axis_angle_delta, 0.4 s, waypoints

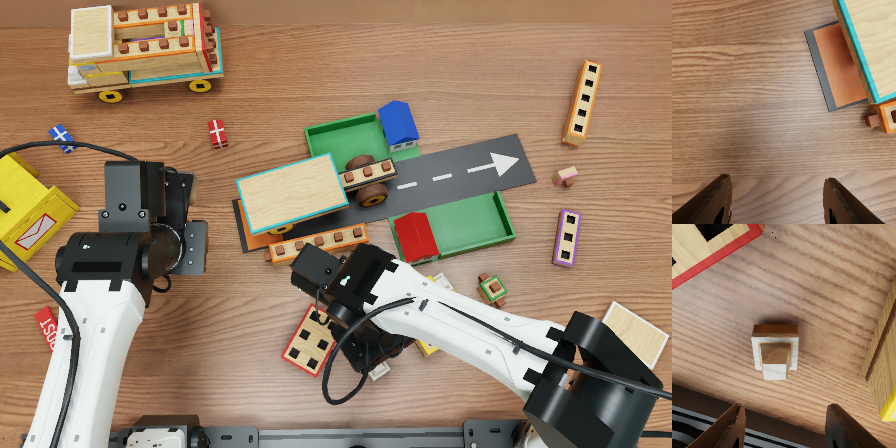R 132 -27 78, -20 -12 -97, 52 -85 0, 41. L 277 242 158, 39 -3 -92, -9 -100 -1, 46. Camera 31 40 899, 34 -1 -94, -2 -100 0

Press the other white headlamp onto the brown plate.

right position: -0.4 0.1 -0.1; rotation: -0.52 0.69 -0.50 0.8; gripper: 4.2
left position: 0.8 0.8 1.0; rotation: -0.14 -0.32 0.94 5.7; gripper: 4.7
